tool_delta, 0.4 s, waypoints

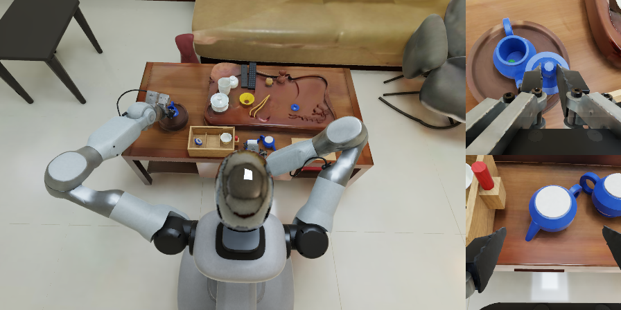R 95 1093 607, 5 69 72, 100 -4 -3, 85. L -287 1024 780, 19 76 62, 96 0 -29, 13. Camera 1176, 1 88 47, 100 -1 0

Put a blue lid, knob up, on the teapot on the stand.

R499499505494500498501 L498498500500499500493
